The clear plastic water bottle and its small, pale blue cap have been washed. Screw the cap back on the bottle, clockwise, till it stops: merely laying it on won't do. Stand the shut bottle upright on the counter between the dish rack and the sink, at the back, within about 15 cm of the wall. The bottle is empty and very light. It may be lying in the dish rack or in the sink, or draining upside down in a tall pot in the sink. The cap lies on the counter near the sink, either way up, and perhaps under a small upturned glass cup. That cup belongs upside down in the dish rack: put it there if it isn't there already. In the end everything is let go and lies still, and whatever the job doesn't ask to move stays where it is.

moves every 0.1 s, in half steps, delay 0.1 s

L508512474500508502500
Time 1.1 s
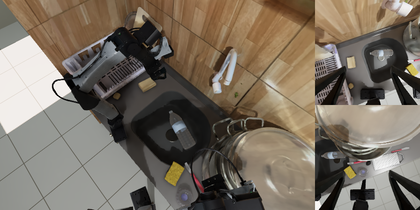C563 R555665250542589518539500408098 L501661377547586520542498409098

L518524447501516504500
L525532425499522504500
L516516447500514500500
L513512451502510498500
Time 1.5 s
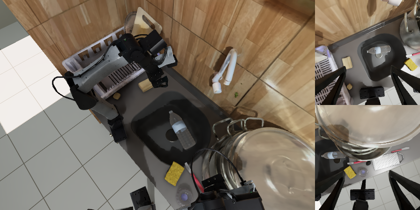C563 R555665250542589518539500408098 L504666368545588514532498405098

L514516445502512498500
L517526427502518500500
L514516447502512498500
L515516451502510498500
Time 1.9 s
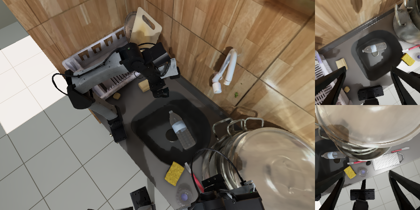C563 R555665250542589518539500408098 L507670357545589509521499402098

L516518447502512498500
L518526430502518500500
L512516450500512498500
L513516451500510498500
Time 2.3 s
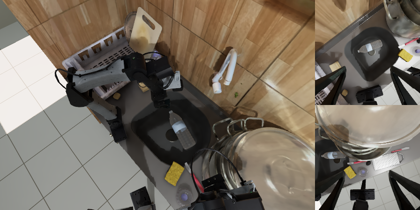C563 R555665250542589518539500408098 L509675347544590504511499401098

L516518447500512498500
L519528428500518500500
L514520447500512498500
L517524451500512500500
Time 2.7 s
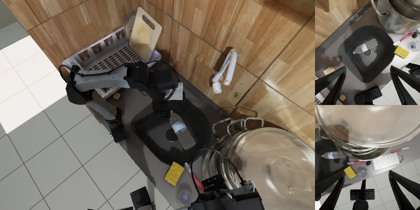C563 R555665250542589518539500408098 L511679337543590500500499400098

L520528446500512500500
L523536430500518502500
L518528447500512502500
L518526449500512500500
